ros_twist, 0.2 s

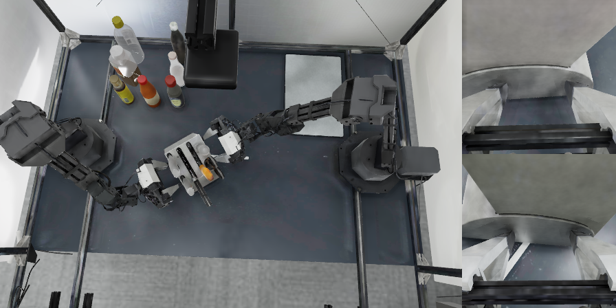R 11 61 55, -26 79 -56, 77 51 38, 62. L -78 161 47, 45 -71 -54, -85 -53 -2, 61. Camera -267 -27 1037, 26 1 -96, 5 -100 0

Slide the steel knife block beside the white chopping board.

right_twist: {linear: {x: 0.061, y: -0.132, z: 0.003}, angular: {x: 0.01, y: -0.01, z: -0.01}}
right_gripper: {position: 0.062}
left_twist: {linear: {x: 0.056, y: -0.136, z: 0.002}, angular: {x: 0.01, y: -0.01, z: 0.00}}
left_gripper: {position: 0.062}
